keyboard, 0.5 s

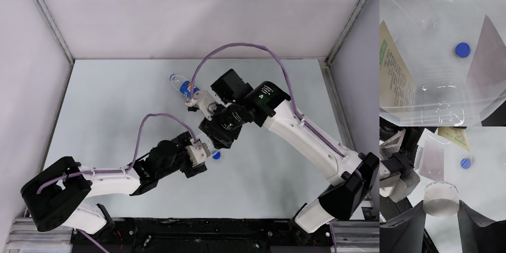R 72 720 392, -45 88 15, 39 4 92, 42. L 11 855 424, 75 35 57, 43 39 -81, 79. Camera 959, -1 86 52, 100 2 0

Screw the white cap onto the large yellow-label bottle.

R> d1 f1 w1 k17 e34 j6 x6 L> d1 r1 x40
